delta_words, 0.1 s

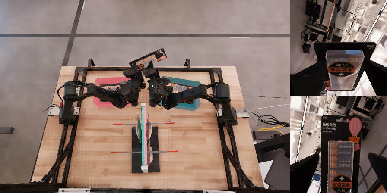R 35 771 531, -1 -4 100, 36 93 4, 79. L -54 798 548, 10 -7 99, -33 -94 -3, 56. Camera 1026, -1 91 42, 100 1 0

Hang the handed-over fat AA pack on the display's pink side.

R left 1 up 1 away 4 tipaway 0 open 1 L close 41
